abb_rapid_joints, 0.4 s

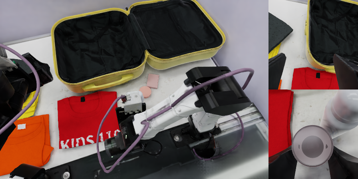R joints 87 97 51 -54 59 101, 138 -72 55, 85 -13 -51, -15 -99 1, 48. L joints -30 47 44 -12 -24 -21, 293 202 268, 97 -8 -24, -2 -97 25, 91. Camera -117 -8 719, 47 -15 -87, -31 -95 -1
T_ROB_R: MoveAbsJ [87.0,96.8,51.0,-54.5,58.6,101.2], vmax, fine, tool0;
T_ROB_R: g_MoveTo 48.5;
T_ROB_L: MoveAbsJ [-30.4,47.0,44.2,-12.4,-24.5,-21.4], vmax, fine, tool0;
T_ROB_L: g_MoveTo 90.6;

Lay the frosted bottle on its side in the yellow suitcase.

T_ROB_R: MoveAbsJ [87.1,95.9,52.5,-57.1,58.6,101.3], vmax, fine, tool0;
T_ROB_R: g_MoveTo 30.1;
